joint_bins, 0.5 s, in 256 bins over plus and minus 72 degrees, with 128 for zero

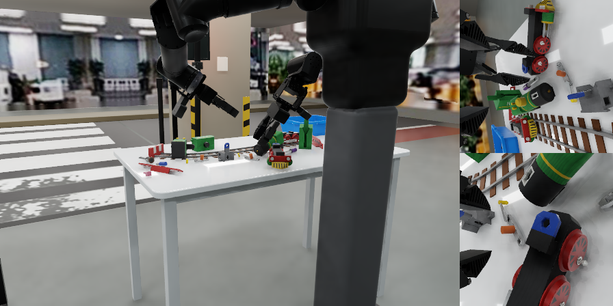R joints 108 -164 -76 -102 104 -47 31, 374 104 81, 35 40 -85, -93 24 -27, 49. L joints -45 73 -71 -92 -143 19 57, 393 218 195, 1 -83 -56, 98 -9 15, 67. Camera -729 828 344, 86 -46 -23, -47 -88 0

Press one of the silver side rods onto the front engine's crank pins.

128 128 128 129 127 128 128 125 128 128 128 128 128 128 128 172
